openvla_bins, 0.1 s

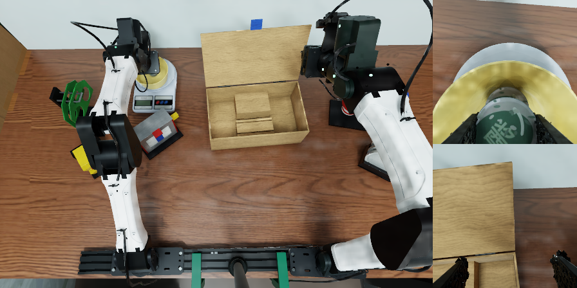R 251 -228 635, -1 -53 85, 100 -3 -1, 55. L -229 -268 858, -2 -22 98, 100 -6 0, 35. Camera 799, -3 -35 -94

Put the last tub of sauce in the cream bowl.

107 120 126 135 127 123 161 128 128 128 128 128 128 94
